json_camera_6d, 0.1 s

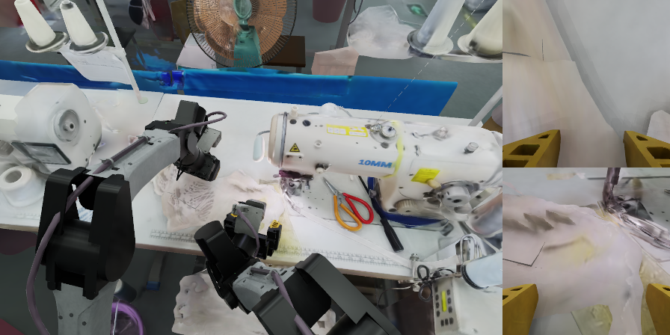R 16 130 707, 34 -43 83, 94 21 -28, 73. L -132 3 781, 10 25 96, 93 33 -18, 42. Camera 670, 0 -59 -80
{"right": {"position": [0.016, 0.130, 0.707], "rotation": [0.057, -0.876, -0.480, 0.937, 0.212, -0.276], "gripper": 0.073}, "left": {"position": [-0.132, 0.003, 0.781], "rotation": [0.364, -0.909, 0.203, 0.926, 0.330, -0.182], "gripper": 0.042}}

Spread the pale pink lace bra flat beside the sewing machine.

{"right": {"position": [0.016, 0.130, 0.707], "rotation": [0.056, -0.877, -0.478, 0.938, 0.210, -0.277], "gripper": 0.075}, "left": {"position": [-0.112, -0.014, 0.760], "rotation": [0.362, -0.922, 0.139, 0.917, 0.325, -0.230], "gripper": 0.042}}
